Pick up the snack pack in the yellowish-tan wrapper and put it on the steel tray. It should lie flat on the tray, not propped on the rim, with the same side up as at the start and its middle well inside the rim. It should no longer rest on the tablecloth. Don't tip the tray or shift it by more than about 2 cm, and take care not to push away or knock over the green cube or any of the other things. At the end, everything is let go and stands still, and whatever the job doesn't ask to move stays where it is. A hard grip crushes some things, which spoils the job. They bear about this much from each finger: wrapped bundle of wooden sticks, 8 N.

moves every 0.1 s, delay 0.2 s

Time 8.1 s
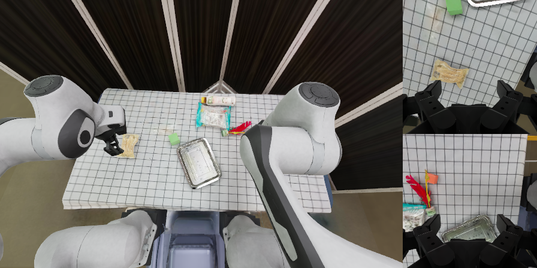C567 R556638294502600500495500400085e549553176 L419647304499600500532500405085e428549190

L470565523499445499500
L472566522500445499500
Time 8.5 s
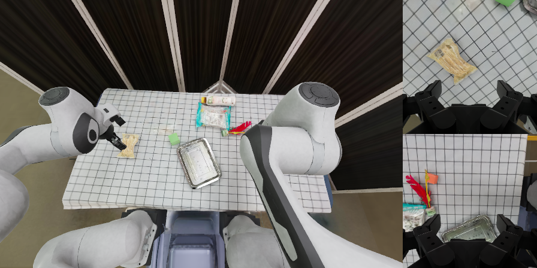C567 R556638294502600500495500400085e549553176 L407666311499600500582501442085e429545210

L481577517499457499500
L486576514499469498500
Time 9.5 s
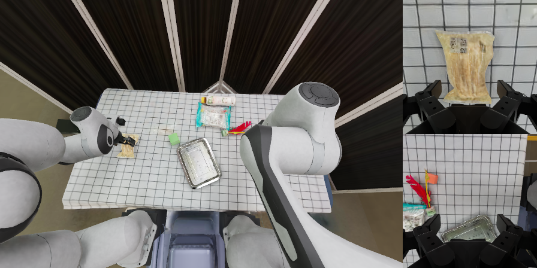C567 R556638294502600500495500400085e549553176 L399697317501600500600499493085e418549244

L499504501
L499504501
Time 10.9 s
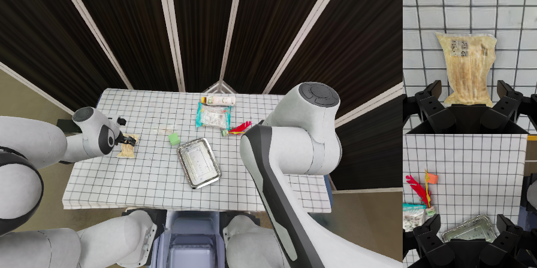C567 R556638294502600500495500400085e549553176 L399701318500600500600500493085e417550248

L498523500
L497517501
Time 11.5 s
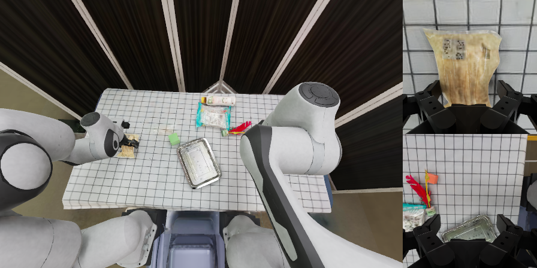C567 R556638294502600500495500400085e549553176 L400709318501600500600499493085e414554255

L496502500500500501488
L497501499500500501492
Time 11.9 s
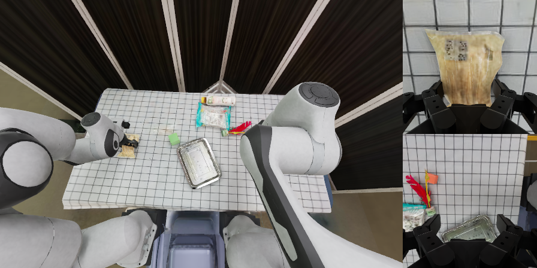C567 R556638294502600500495500400085e549553176 L399709318500600500600500493073e414554255

hold
L501491500
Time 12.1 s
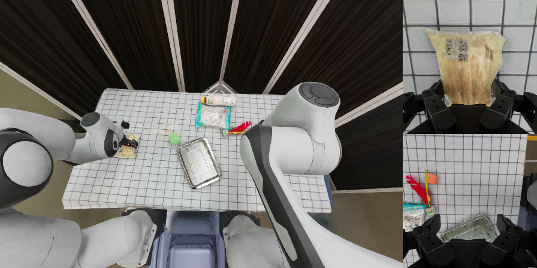C567 R556638294502600500495500400085e549553176 L399709318500600500600500494073e414554255

L501481500
L501457500
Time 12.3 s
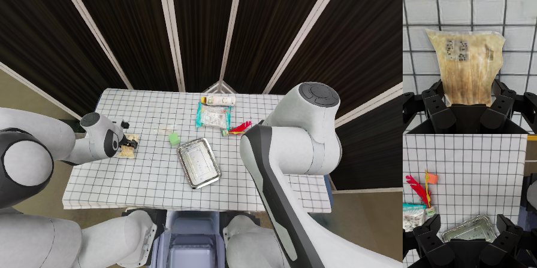C567 R556638294502600500495500400085e549553176 L399709318500600500600500493073e414554255

L501434499
L502440497
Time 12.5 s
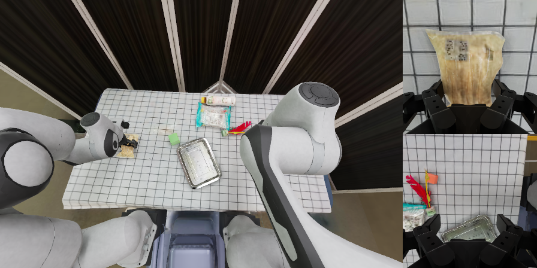C567 R556638294502600500495500400085e549553176 L399708318500600500600500493073e415553254

L504453496
L507473493
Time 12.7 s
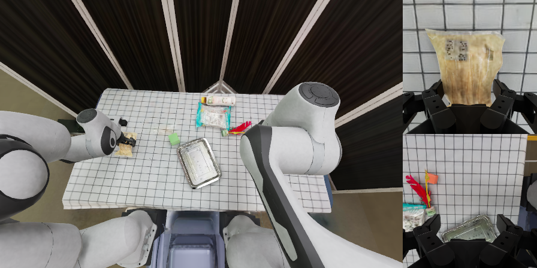C567 R556638294502600500495500400085e549553176 L398702319499600500600501494073e416551250

L509488490499500497500
L509495489498500497500
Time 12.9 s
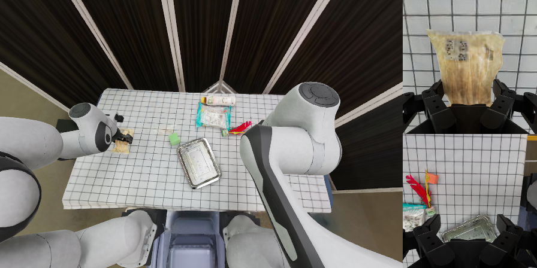C567 R556638294502600500495500400085e549553176 L397694321497600502600503494073e419548243

L509496490498501497500
L507494493
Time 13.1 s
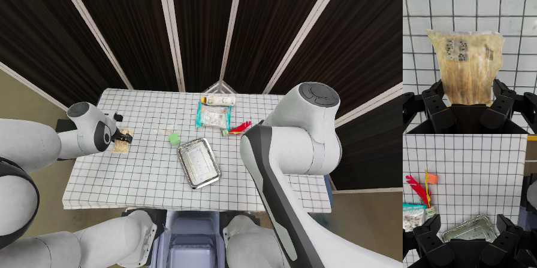C567 R556638294502600500495500400085e549553176 L397694320498600501600502495073e419548242

L504493496
L502494498
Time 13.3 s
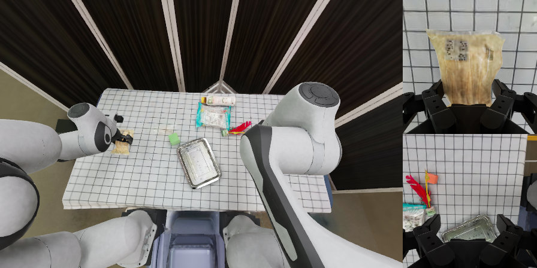C567 R556638294502600500495500400085e549553176 L399694318500600500600500494073e419548242

L500496499
hold
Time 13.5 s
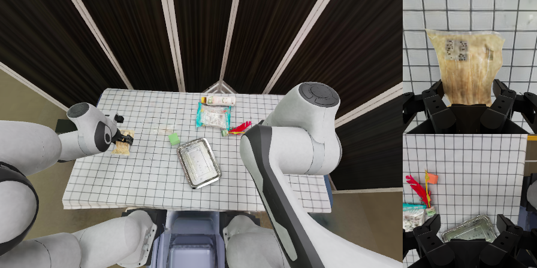C567 R556638294502600500495500400085e549553176 L399693318500600500600500494073e420547241

L498501500
L498502500
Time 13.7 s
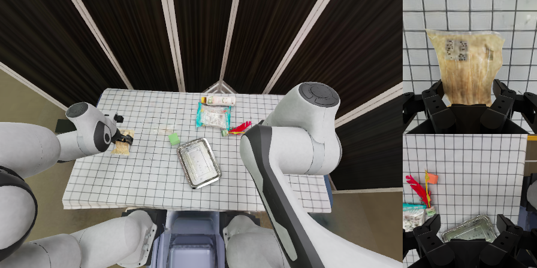C567 R556638294502600500495500400085e549553176 L399692318500600500600500493073e420547239

L498502501
L498502501
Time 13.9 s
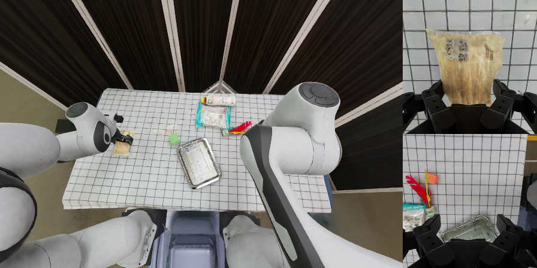C567 R556638294502600500495500400085e549553176 L399692318500600500600500493073e420547239

L498502501
L499502501
L499502501
L500502501
L500502501
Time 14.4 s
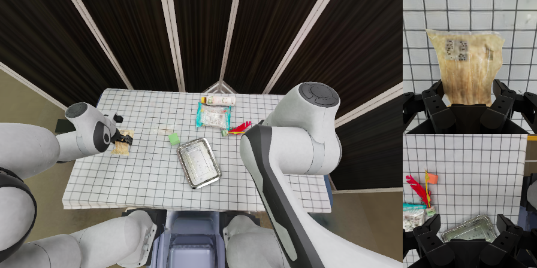C567 R556638294502600500495500400085e549553176 L399692317500600500600500493073e420547239

L508499500500498500500
L515496499500497500500
L536491495500493500500
L554487489500489500500
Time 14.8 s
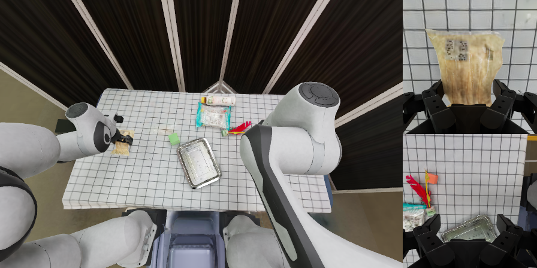C567 R556638294502600500495500400085e549553176 L400692317500600500600500493073e420547239

L573483484500486501500
L584480480501485501500
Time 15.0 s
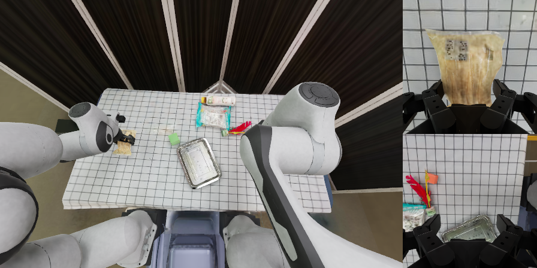C567 R556638294502600500495500400085e549553176 L406692317501600499600499497073e422547238

L588481477501484501500
L587483475501483501500
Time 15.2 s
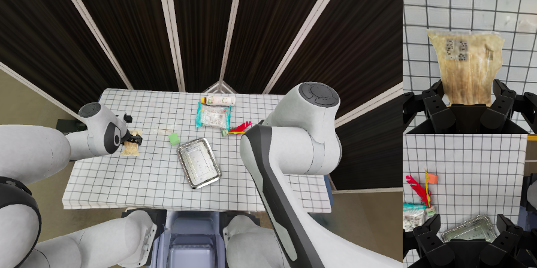C567 R556638294502600500495500400085e549553176 L418690315501600499600499503073e425546235

L584487475501482502500
L583490476501482502500
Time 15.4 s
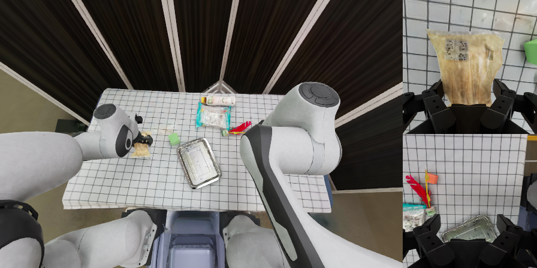C567 R556638294502600500495500400085e549553176 L432689312502600499600499510073e429545230

L582495477501482501500
L582498478501482501500
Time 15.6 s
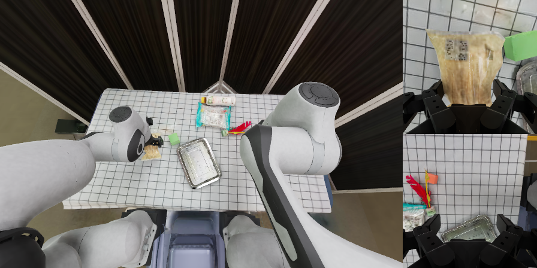C567 R556638294502600500495500400085e549553176 L445687309501600499599499517073e432545227

L582502479501482501500
L583505482501483501500
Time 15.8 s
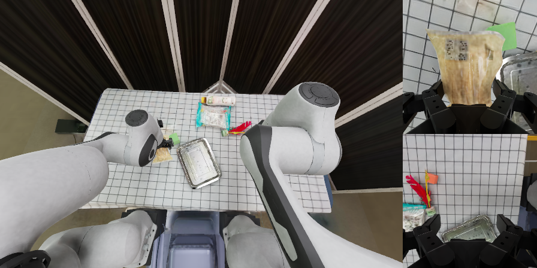C567 R556638294502600500495500400085e549553176 L455687306501600499597500523073e434545225

L585512485501485500500
L586519488501487499500
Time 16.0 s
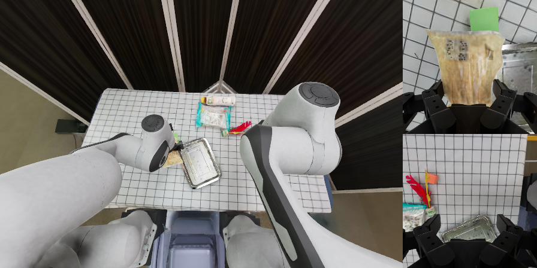C567 R556638294502600500495500400085e549553176 L470688301500600499595501532073e437545225

L576527492501491499500
L567534494500493498500
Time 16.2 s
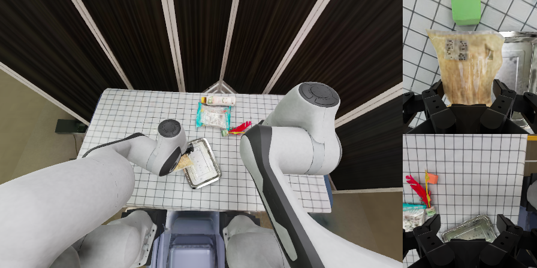C567 R556638294502600500495500400085e549553176 L479689298499600500593501536073e438546227

L548534498499495497500
L533531500499495497500
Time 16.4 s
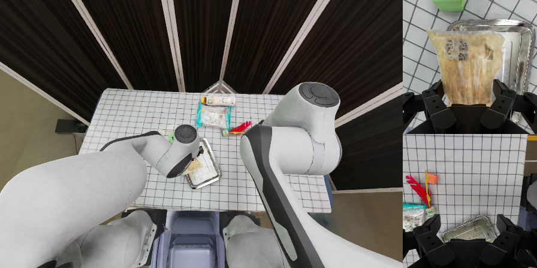C567 R556638294502600500495500400085e549553176 L492692296498600501592502539073e439547235

L518522503500496498500
L510514505501497498500
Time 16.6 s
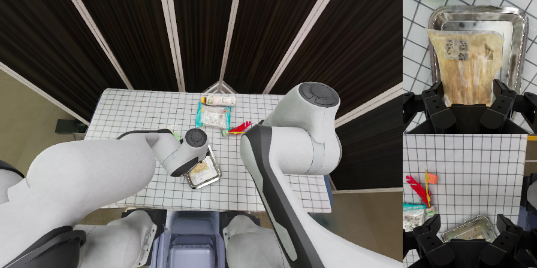C567 R556638294502600500495500400085e549553176 L497697294499600499591501540073e440549243

L507506506502498499500
L505502505502498499500
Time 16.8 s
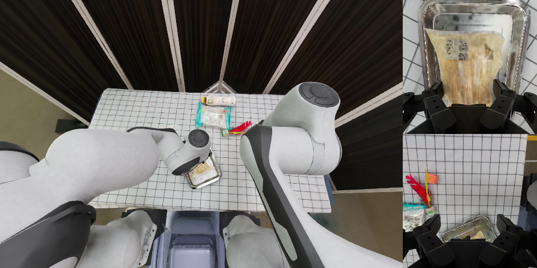C567 R556638294502600500495500400085e549553176 L499700294499600498591502541073e440551247

L505501505503498499500
L505501504503498500500
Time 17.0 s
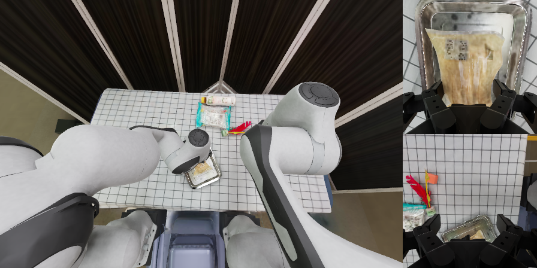C567 R556638294502600500495500400085e549553176 L499700295500600498591501542073e440551248

L504501502
L503501501
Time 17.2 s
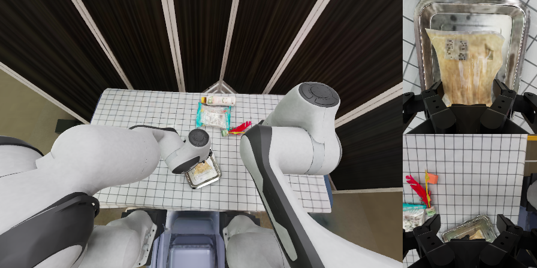C567 R556638294502600500495500400085e549553176 L499700295500600499591501542073e440551248

L502501501
hold
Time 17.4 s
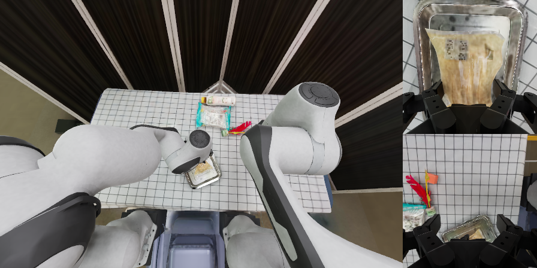C567 R556638294502600500495500400085e549553176 L500700295500600500590500543073e441551248

hold
hold
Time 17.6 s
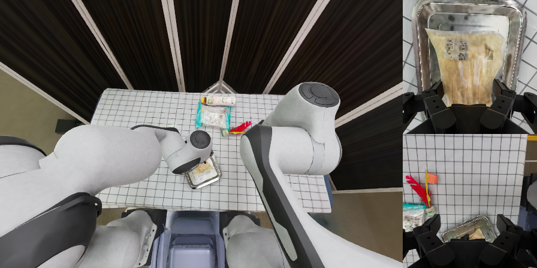C567 R556638294502600500495500400085e549553176 L500700295500600500590500543073e441551249

hold
hold
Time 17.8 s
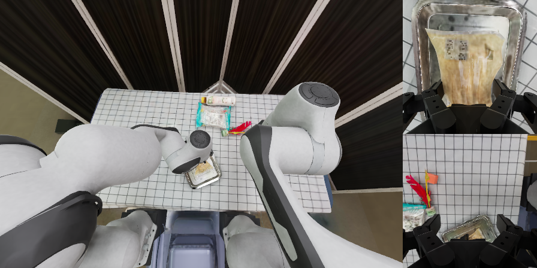C567 R556638294502600500495500400085e549553176 L500700296500600500590500543073e441551249

hold
L500505500
L500511499
L500517499
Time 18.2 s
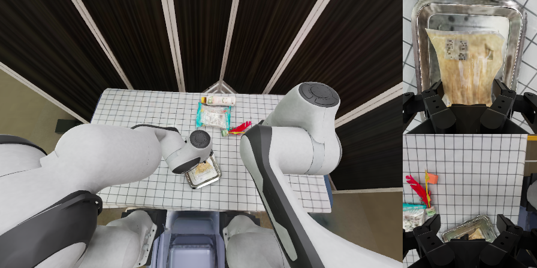C567 R556638294502600500495500400085e549553176 L500700296500600500590500543073e441552249

L500521499
L501519499
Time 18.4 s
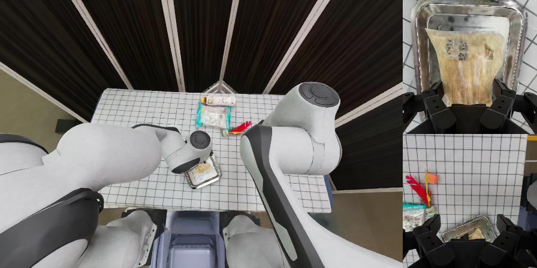C567 R556638294502600500495500400085e549553176 L500702296500600501590500543073e441552250

L502515500
L502509501
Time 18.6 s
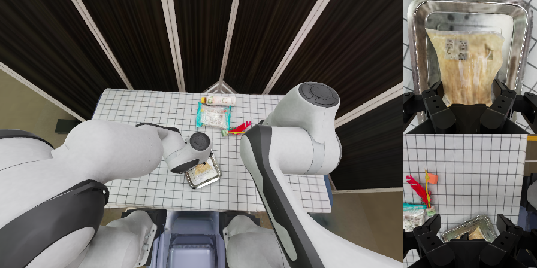C567 R556638294502600500495500400085e549553176 L499705295499600501590500543073e442554253

L502504501
L502501502500500499512
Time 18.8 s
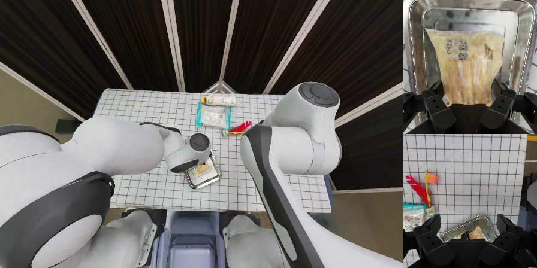C567 R556638294502600500495500400085e549553176 L499707295500600500590500543073e443555255

L501500502500500499512
L500500501500500500508
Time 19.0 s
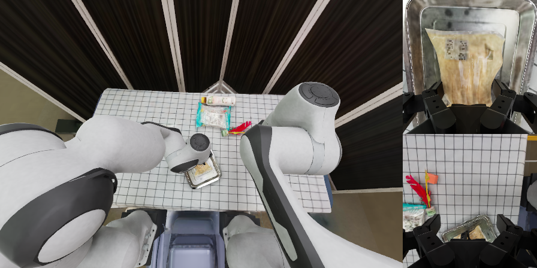C567 R556638294502600500495500400085e549553176 L500708295500600500590500543077e443555256

L500500501
L500490500
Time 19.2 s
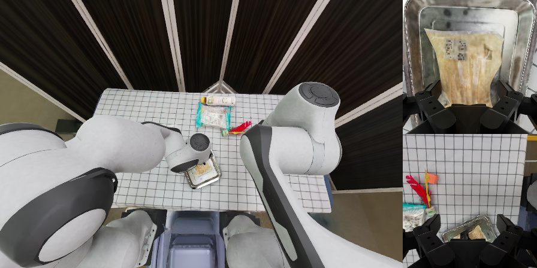C567 R556638294502600500495500400085e549553176 L500708295500600500590500543085e443555256

L500480500
L499458499
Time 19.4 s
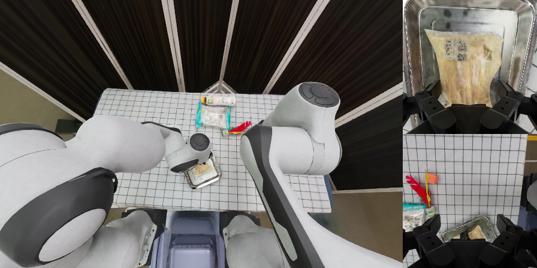C567 R556638294502600500495500400085e549553176 L500708296500600500590500543085e443555256

L496437499
L491445499
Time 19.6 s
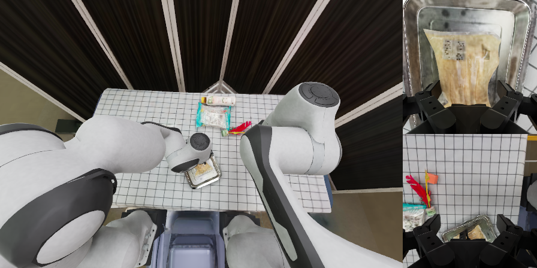C567 R556638294502600500495500400085e549553176 L502705296502600499590498544085e442554254

L487461497502502503500
L485481494501502504500
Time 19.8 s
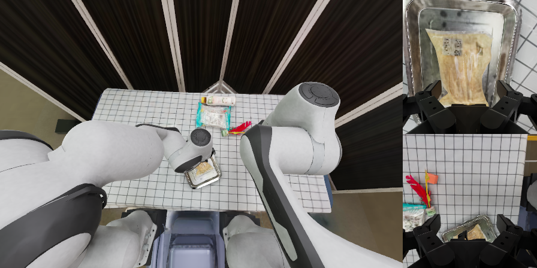C567 R556638294502600500495500400085e549553176 L504699297503600499589498545085e441552249

L485495490499502503500
L486500490497502502500
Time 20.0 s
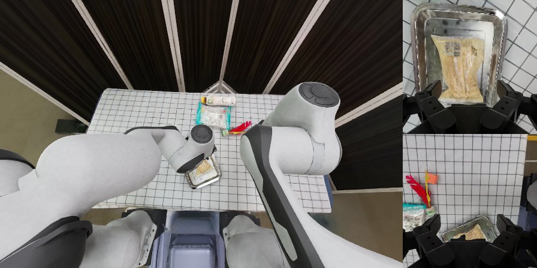C567 R556638294502600500495500400085e549553176 L504691298502600502590497544085e441549241

L488500492497502502500
L490498494
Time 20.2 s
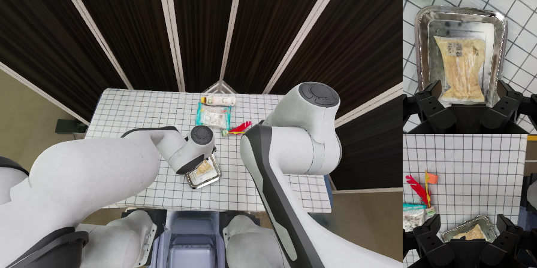C567 R556638294502600500495500400085e549553176 L502692297502600501590498544085e441548240

L494497497
L498496498
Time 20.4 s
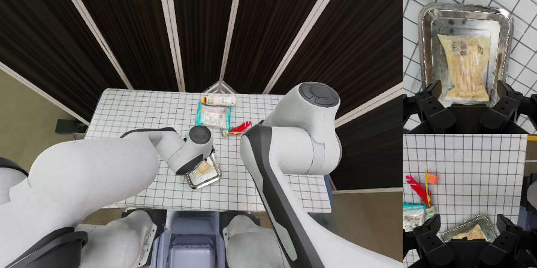C567 R556638294502600500495500400085e549553176 L500692296501600500590499543085e440548239

L500497499
hold
